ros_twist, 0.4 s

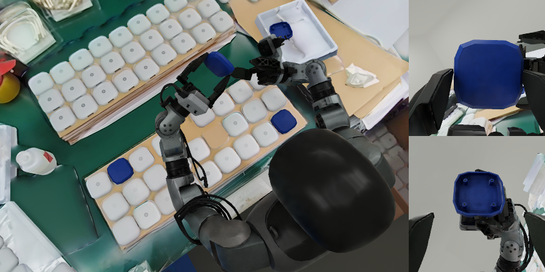R 333 -71 200, 31 82 48, 39 35 -85, 81. L 349 -10 229, 26 -91 31, -76 -40 -52, 64. Camera 97 150 758, 23 -11 -97, -48 -88 -1

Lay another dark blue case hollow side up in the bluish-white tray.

right_twist: {linear: {x: 0.018, y: 0.043, z: 0.022}, angular: {x: -0.04, y: -0.01, z: 0.04}}
right_gripper: {position: 0.082}
left_twist: {linear: {x: 0.000, y: 0.000, z: 0.000}, angular: {x: 0.00, y: 0.00, z: 0.00}}
left_gripper: {position: 0.049}
